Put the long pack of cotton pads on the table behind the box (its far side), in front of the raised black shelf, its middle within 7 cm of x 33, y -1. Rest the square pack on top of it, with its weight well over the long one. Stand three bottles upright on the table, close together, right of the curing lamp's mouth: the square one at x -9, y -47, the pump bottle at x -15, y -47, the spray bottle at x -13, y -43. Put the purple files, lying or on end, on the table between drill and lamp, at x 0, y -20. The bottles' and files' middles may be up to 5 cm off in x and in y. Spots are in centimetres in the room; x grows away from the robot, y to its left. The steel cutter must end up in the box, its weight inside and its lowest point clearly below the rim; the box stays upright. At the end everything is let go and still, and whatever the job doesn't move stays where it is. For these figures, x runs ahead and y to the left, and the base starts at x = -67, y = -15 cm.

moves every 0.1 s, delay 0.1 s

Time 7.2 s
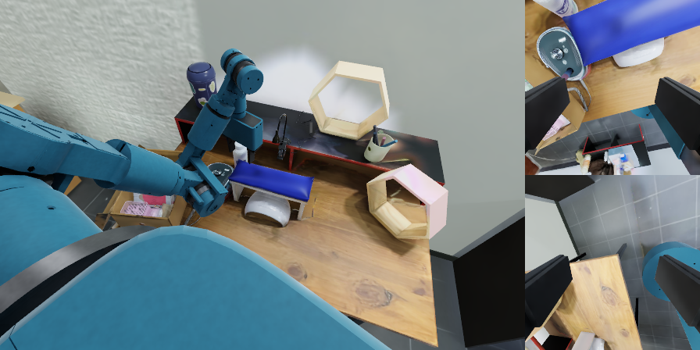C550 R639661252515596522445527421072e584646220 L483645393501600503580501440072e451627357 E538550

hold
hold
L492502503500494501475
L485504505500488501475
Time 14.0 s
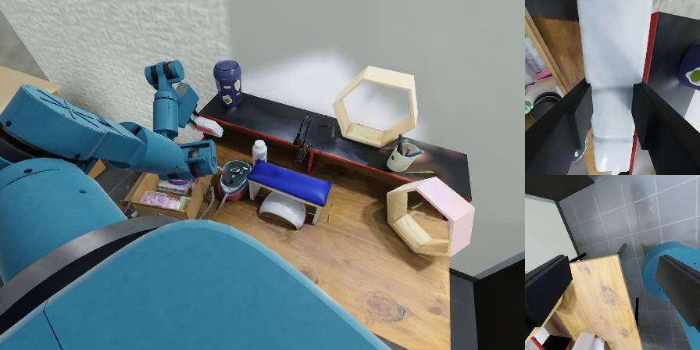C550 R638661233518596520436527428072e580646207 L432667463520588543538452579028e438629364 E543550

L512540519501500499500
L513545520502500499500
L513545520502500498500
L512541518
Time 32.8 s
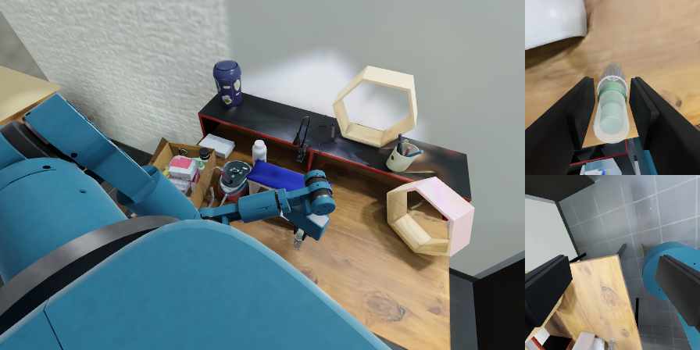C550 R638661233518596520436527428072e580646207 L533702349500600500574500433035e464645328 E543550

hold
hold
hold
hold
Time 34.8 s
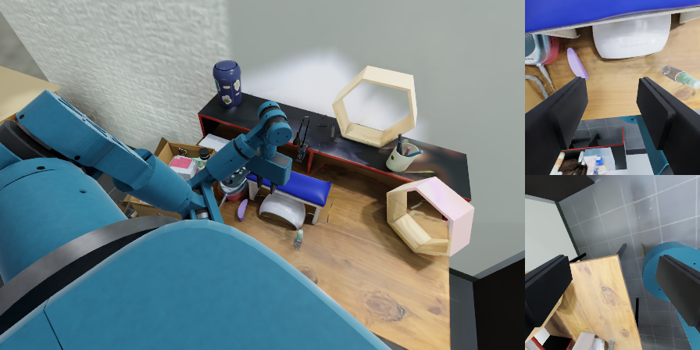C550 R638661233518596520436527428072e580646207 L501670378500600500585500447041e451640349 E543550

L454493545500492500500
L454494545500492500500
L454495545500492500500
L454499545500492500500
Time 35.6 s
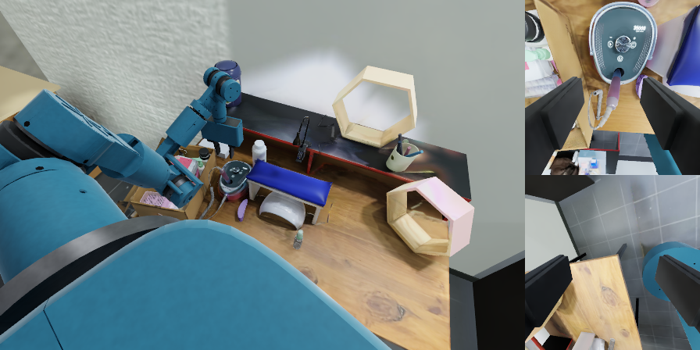C550 R638661233518596520436527428072e580646207 L461670419501600501595500468051e425631365 E543550

L456522542500494501500
L458523540499494501500
L460522538499494500500
L471515528500496500500
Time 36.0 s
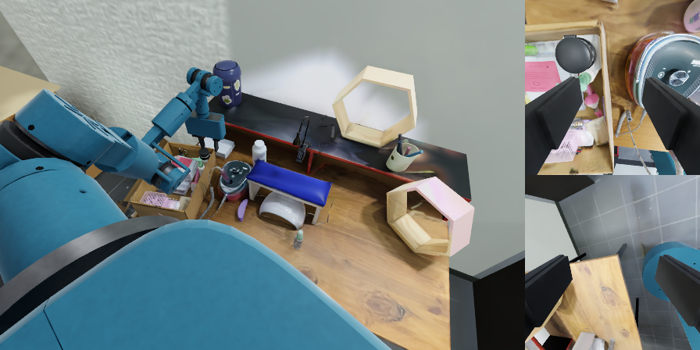C550 R638661233518596520436527428072e580646207 L446679435500600500597500475051e417626369 E543550

L480509517500497500500
L491504508
L498500502
hold
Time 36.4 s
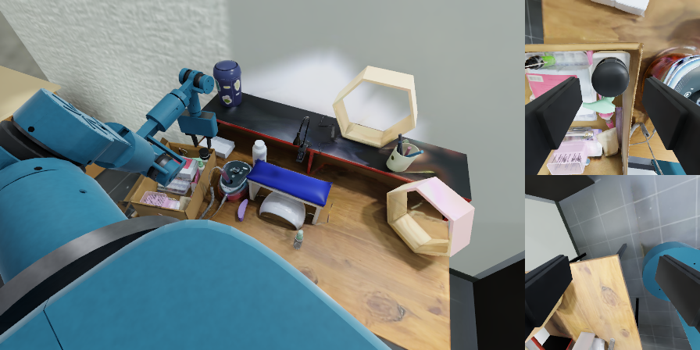C550 R638661233518596520436527428072e580646207 L439683441500600500598500478051e414623372 E543550

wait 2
L498510499
L497520499500501501500
L497523498
L499522499
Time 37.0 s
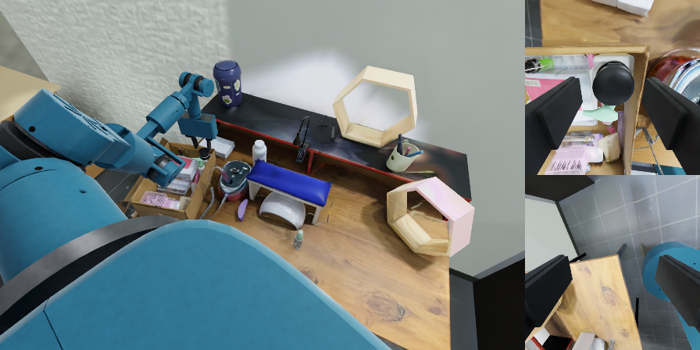C550 R638661233518596520436527428072e580646207 L438687442500600501598500478051e414624371 E543550

L500512499500500500477
L500503499500500500477
L500500500500500500488
L500499500500500500488
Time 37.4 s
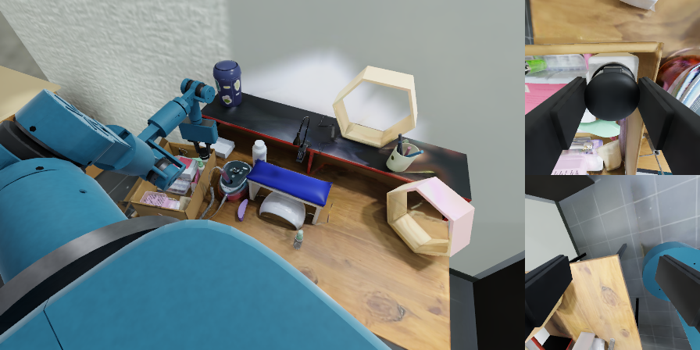C550 R638661233518596520436527428072e580646207 L438692441500600501597500478040e414625370 E543550

L500499500500500500488
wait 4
L500492500
L500484501
L500467502
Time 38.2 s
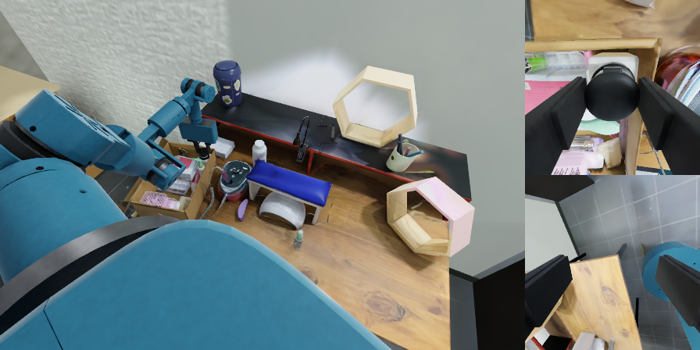C550 R638661233518596520436527428072e580646207 L438690441499600500597501477040e414623371 E543550

L501452502
L501443503
L500439503
L500452503
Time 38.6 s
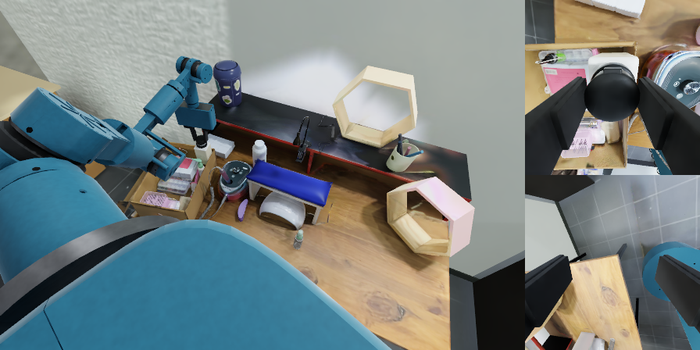C550 R638661233518596520436527428072e580646207 L438670441499600500597501477040e414619375 E543550

L501467503
L500484501
L500495502
hold
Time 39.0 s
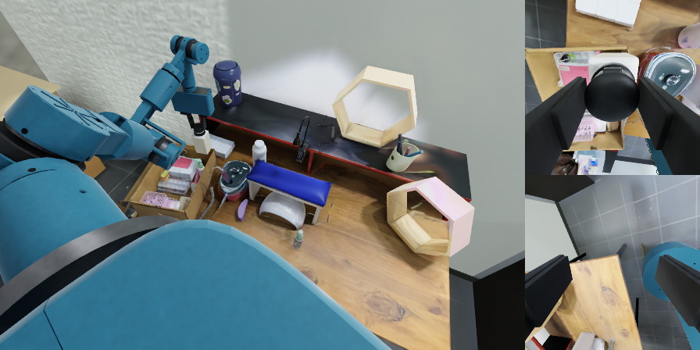C550 R638661233518596520436527428072e580646207 L439659442500600501597500477040e415615378 E543550

hold
L508497494500501500490
L516495489500502500490
L532490480500504500490
L544486471500506499490
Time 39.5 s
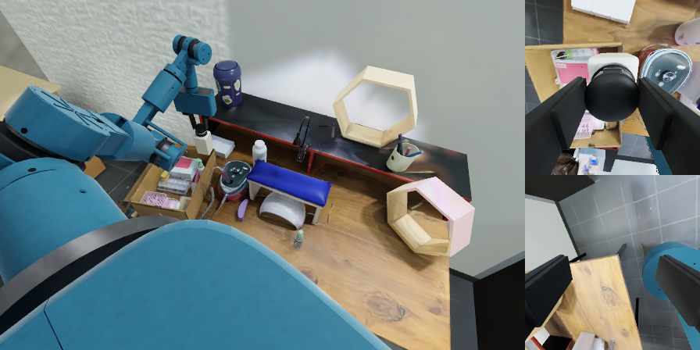C550 R638661233518596520436527428072e580646207 L445656437499600500597501475040e419617377 E543550

L551485467500507499490
L552485466500507500490
L552487463500507499490
L551489461500507499490
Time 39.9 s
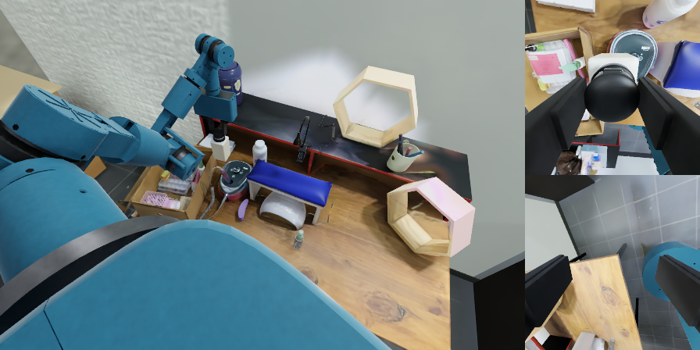C550 R638661233518596520436527428072e580646207 L466650421500600500594500465040e432621374 E543550

L548493457500508500490
L546496454500508500490
L544499452500508499490
L543500452500508499490
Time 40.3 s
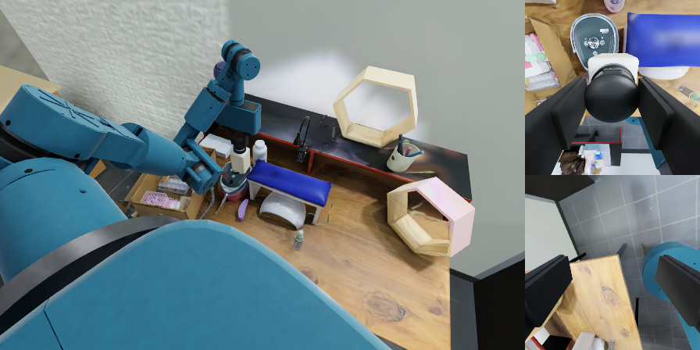C550 R638661233518596520436527428072e580646207 L483648405500600500590500457040e446625369 E543550

L544502452500508500490
L546503453500508500490
L548507457500507499490
L550510460500507499490e527502482
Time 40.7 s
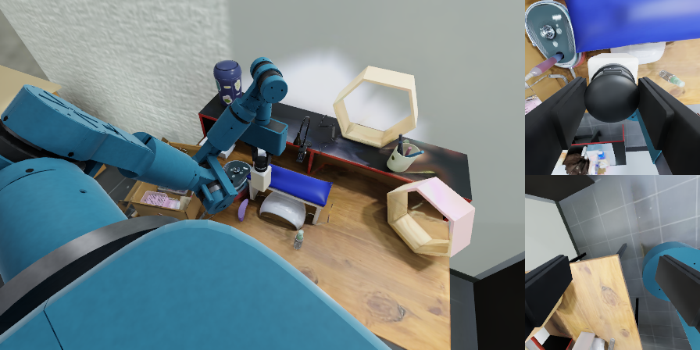C550 R638661233518596520436527428072e580646207 L502650385500600500585500447040e460629359 E543550

L553513465500507500490e525498485
L554515470500507501490
L554517472500506501490
L555517474500506500490
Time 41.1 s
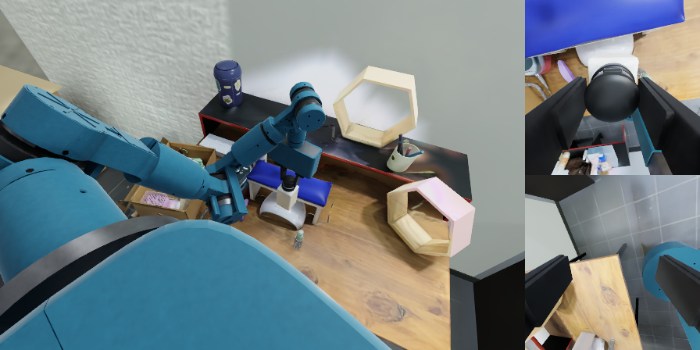C550 R638661233518596520436527428072e580646207 L524656371500600500579500439040e471629351 E543550

L551525476500506500490
L547532478500505500490
L529546485500503500490e503501495
L513557493e490508499
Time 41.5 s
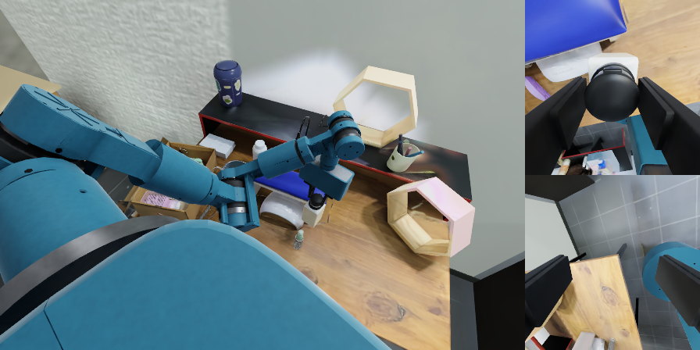C550 R638661232518596520436527428072e580646207 L548671360502600500574499433040e479628345 E543550

L501554499
L499546499
L498531500
L498518500
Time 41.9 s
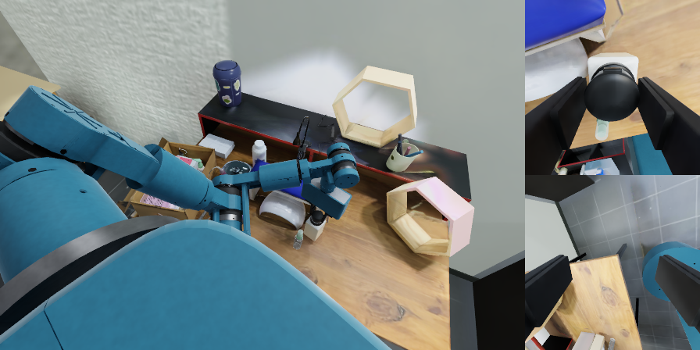C550 R638661233518596520436527428072e580646207 L547691359500600500574500433040e476631344 E543550

L500508500500501500518e498498505
L500502500500501500518e499497506
L499500501500500501511
hold
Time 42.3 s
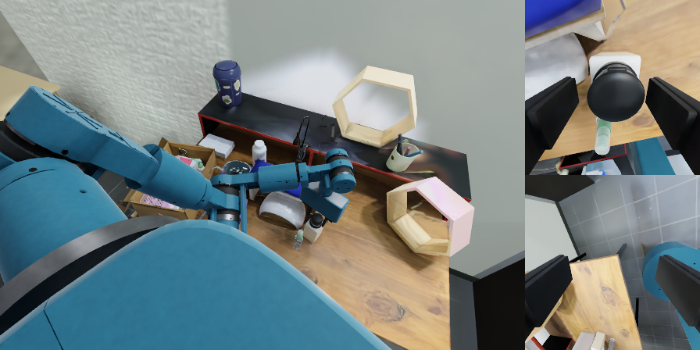C550 R638661233518596520436527428072e580646207 L547693360500600500574500432057e475631345 E543550

hold
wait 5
L499489500
L499479500
L489464505500495499500
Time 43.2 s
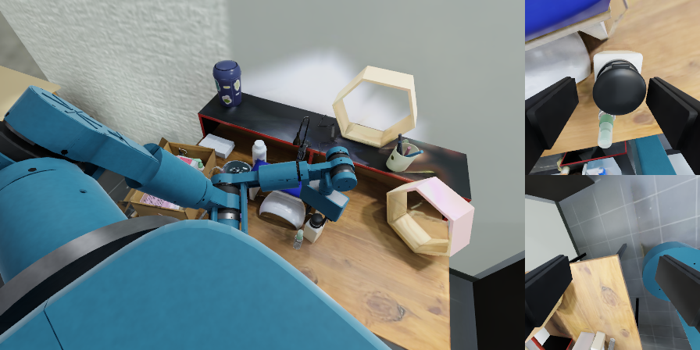C550 R638661233518596520436527428072e580646207 L547690360499600500574501432057e475631346 E543550

L478453509500490499500
L460466517500482500500
L445481522500475500500
L439489523500473500500
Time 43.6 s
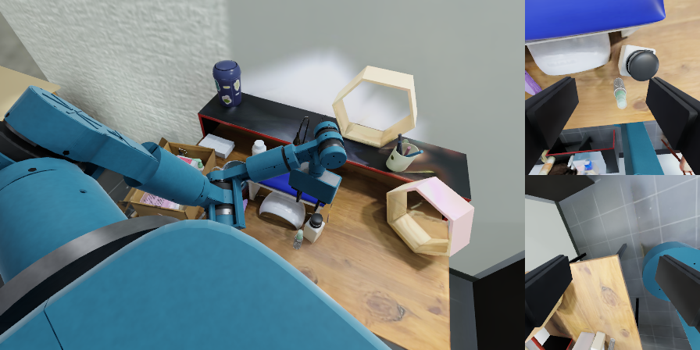C550 R638661233518596520436527428072e580646207 L534675365500600500586500450057e470632348 E543550

L439489523500473499500
L440489526500473500500
L441490529500472500500
L444491534500470500500
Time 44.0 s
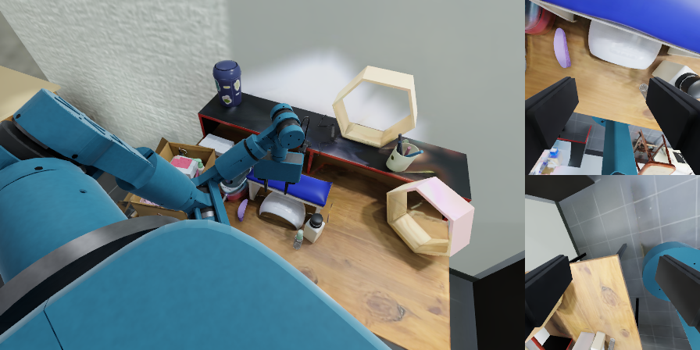C550 R638661233518596520436527428072e580646207 L508670376500600500599500489057e456639348 E543550

L446493538500470500500
L450494543500469500500
L452495546500468500500
L452496546500468500500
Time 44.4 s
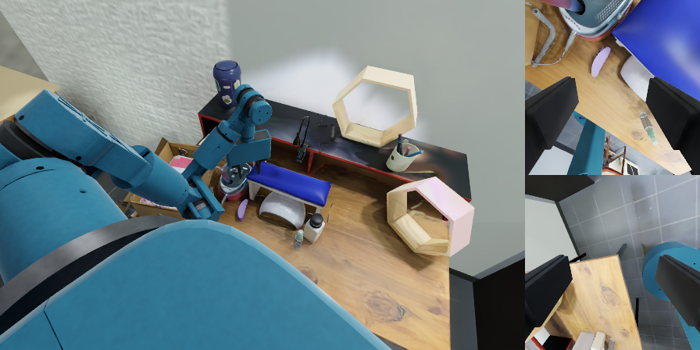C550 R638661233518596520436527428072e580646207 L486668393500600500594500535057e446639351 E543550

L451498546501469500500
L450505543501470500486
L448512540500470500486
L447520535499472500494
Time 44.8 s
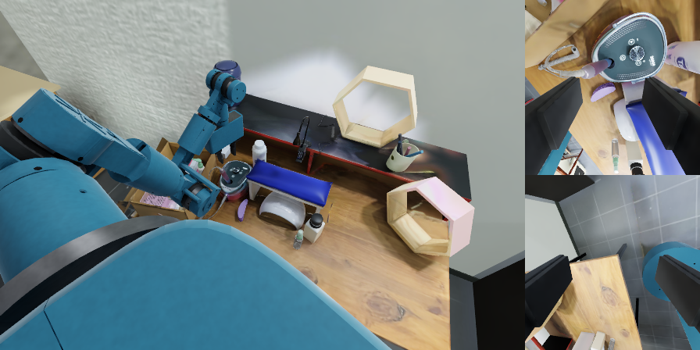C550 R638661233518596520436527428072e580646207 L465669412501600501568499573048e439636357 E543550

L447526531500475500500e483499502
L449529528500476500500e484499501
L451530525499477500500
L463521518500484501500
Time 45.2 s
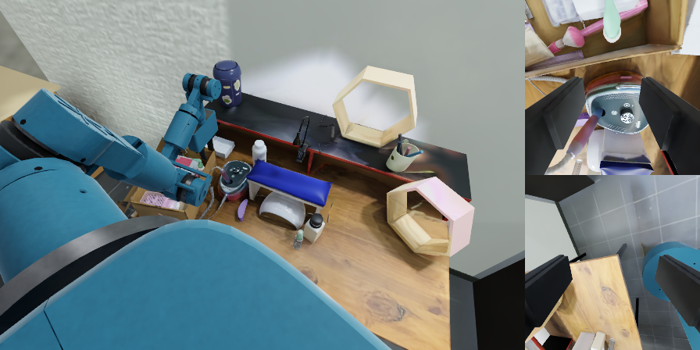C550 R638661233518596520436527428072e580646207 L444680426501600501536499593045e432635358 E543550

L476513511500489501500
L489506506500495500500
L497501501
hold
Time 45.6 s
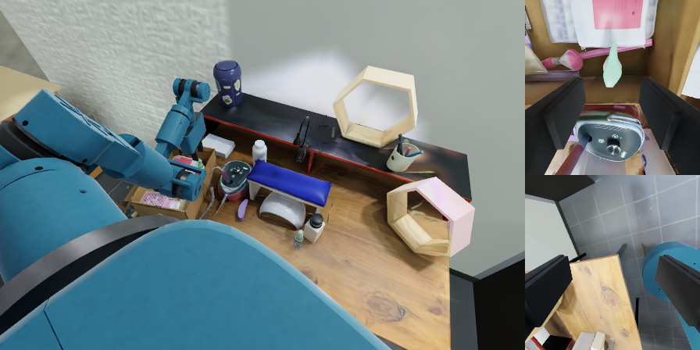C550 R638661233518596520436527428072e580646207 L435685430500600501523499597045e428635360 E543550

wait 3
L499510501499499500500
L498520501499498500500
L498526500
L499530499
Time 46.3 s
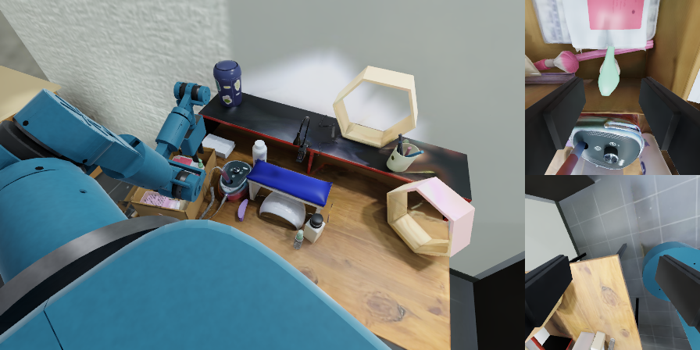C550 R638661233518596520436527428072e580646207 L435690431500600501521499598045e428635359 E543550

L499527498
L499523498
L500512499500500500468
L500503499500500500468
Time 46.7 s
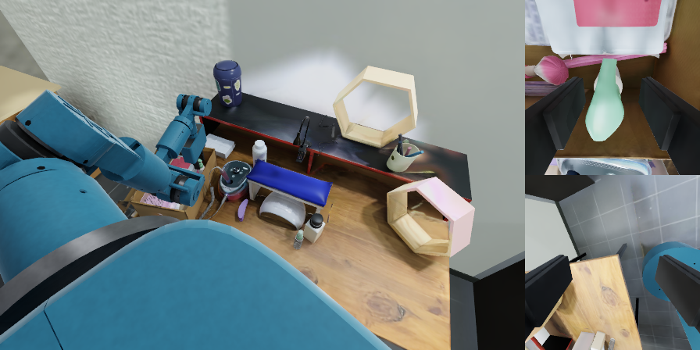C550 R638661233518596520436527428072e580646207 L434701431500600500521500598033e427637357 E543550

L500500500500500500480
L500500500500500500492
L500500500500500500493
L500500500500500500493
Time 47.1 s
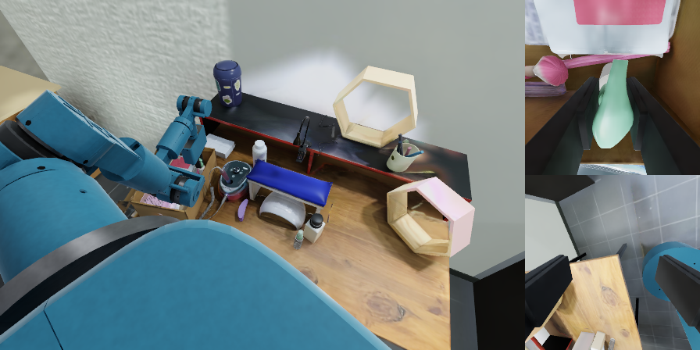C550 R638661233518596520436527428072e580646207 L434701431500600501521499598020e427637357 E543550

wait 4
L500491500
L500483500
L500467501
L500453501
L500443502
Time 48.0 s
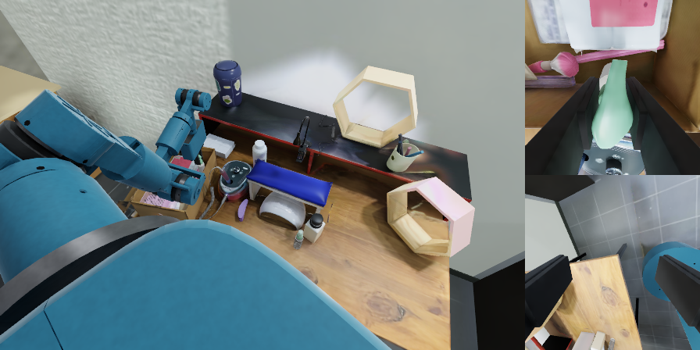C550 R638661233518596520436527428072e580646207 L434692430500600499521501598020e428635359 E543550

L501439502
L501453503
L500468503
L500484501
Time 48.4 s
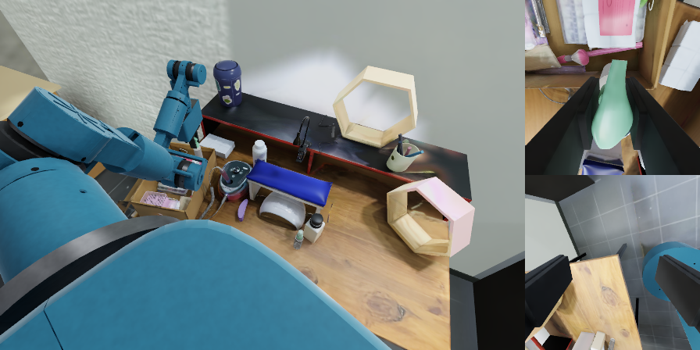C550 R638661233518596520436527428072e580646207 L434670430500600500521500598020e429630365 E543550

L500495501
hold
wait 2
L509497497500501500490
L518495493500503500490
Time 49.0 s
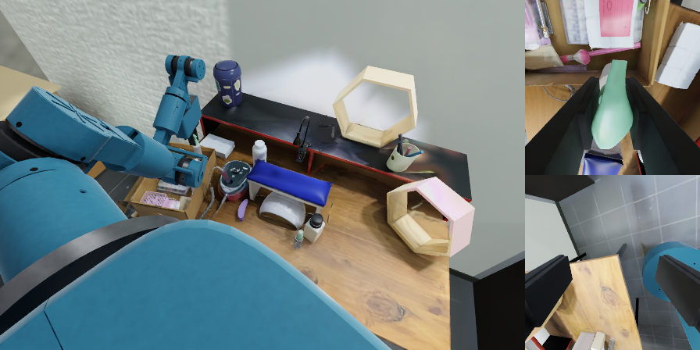C550 R638661233518596520436527428072e580646207 L435667430500600500521500598020e431629366 E543550

L537490485500507500504
L552485479500509500500
L559484477500510499500
L559485476500510499500
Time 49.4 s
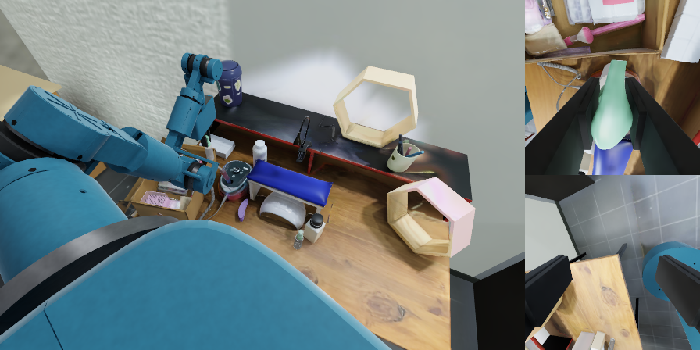C550 R638661233518596520436527428072e580646207 L451663423500600500531500595020e439630363 E543550

L558488471501511500500
L557490466501512500500
L553494460500512499500
L550497456500511499500
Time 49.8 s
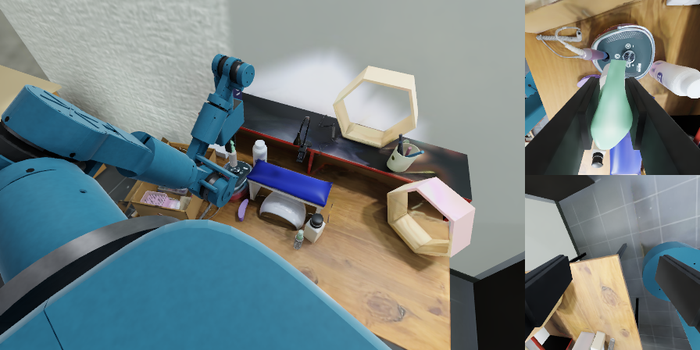C550 R638661233518596520436527428072e580646207 L475658410500600501546499589020e454632357 E543550

L547500453500511500500
L546501452500512500500
L546504452500512500490e531506464
L546506452499511500490e529505463
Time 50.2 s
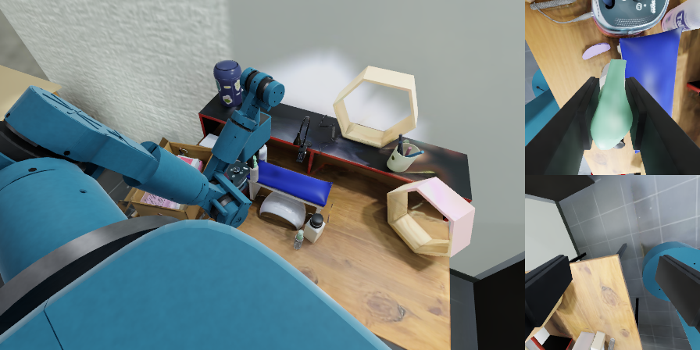C550 R638661233518596520436527428072e580646207 L497658388500600501562499579020e468635343 E543550

L548508452499510500490
L547510453500509500490
L547513454500509500490
L546516455499509500490
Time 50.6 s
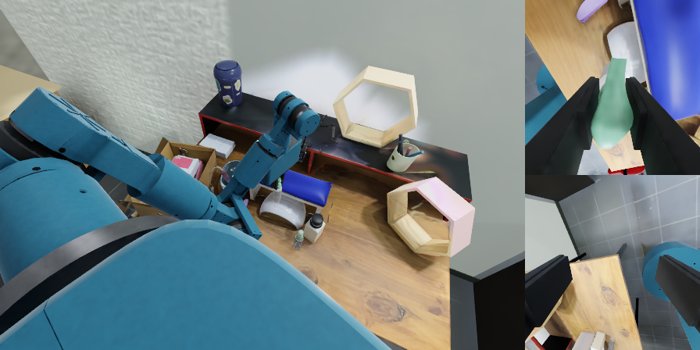C550 R638661233518596520436527428072e580646207 L515662370500600501571499570020e476636331 E543550

L546517456499508500490e507502483
L546516456500508500490e506500489
L542523459500508500490
L541529460500507500490
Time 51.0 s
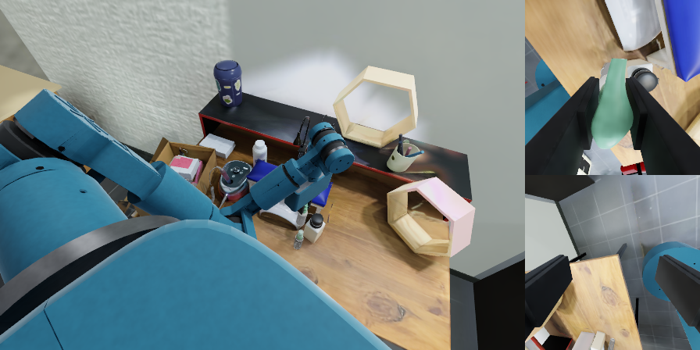C550 R638661233518596520436527428072e580646207 L534670352500600500579499561020e480637323 E543550

L526544473500504501490e492506498
L513557486500502500490e480511509
L500556497
L498549499
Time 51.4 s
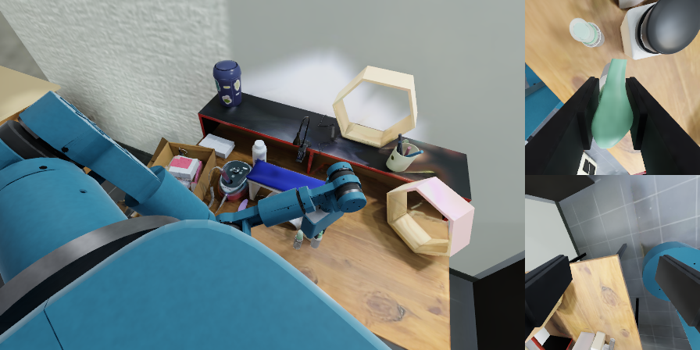C550 R638661233518596520436527428072e580646207 L545690342501600500582499557020e478640321 E543550

L498533500e488504514
L498518500e490500519
L498507503501501501522
L499502501500501501522
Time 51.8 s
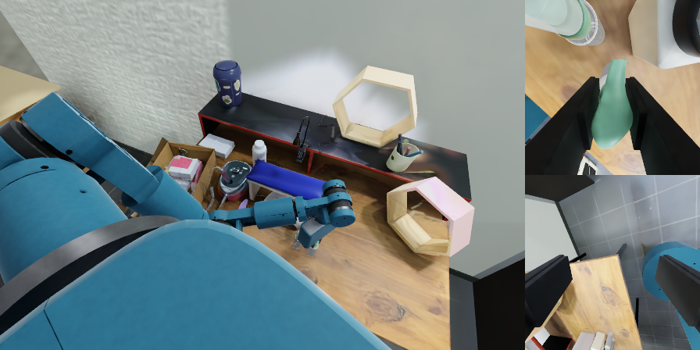C550 R638661233518596520436527428072e580646207 L544702342501600500582499557024e473642324 E543550

L500500500500500500513
hold
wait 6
L500490500
L500480500
